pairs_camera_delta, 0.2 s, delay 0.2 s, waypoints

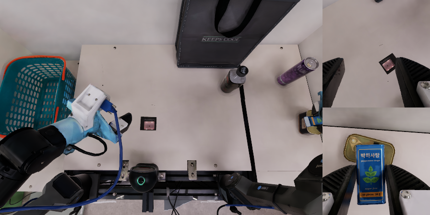R 587 49 614, 40 24 88, 6 96 -29, 40. L -135 5 494, 38 -28 88, 81 57 -17, 70. Camera 863, -1 -27 -96

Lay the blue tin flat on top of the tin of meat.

R: position x=+24 y=-1 z=+15 rotation rx=+0.0 ry=+0.0 rz=-0.2 grip=-40 | L: position x=+0 y=+0 z=+0 rotation rx=+0.1 ry=-0.1 rz=+0.1 grip=+1
